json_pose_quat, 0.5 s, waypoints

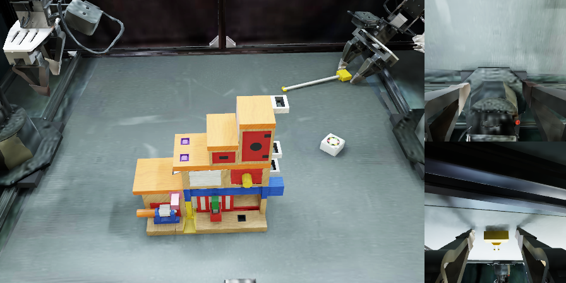R 287 -336 13, -19 65 -73, -96 -27 1, 55. L -5 317 209, 0 0 -100, -100 0 0, 59. Camera -562 8 586, 72 3 -70, 1 -100 -3
{"right": {"position": [0.287, -0.336, 0.013], "rotation": [0.215, -0.742, 0.563, 0.294], "gripper": 0.055}, "left": {"position": [-0.005, 0.317, 0.209], "rotation": [0.003, 0.709, -0.706, 0.000], "gripper": 0.059}}

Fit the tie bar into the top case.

{"right": {"position": [0.286, -0.337, 0.015], "rotation": [0.211, -0.746, 0.561, 0.291], "gripper": 0.054}, "left": {"position": [-0.004, 0.317, 0.209], "rotation": [0.000, 0.714, -0.701, -0.001]}}
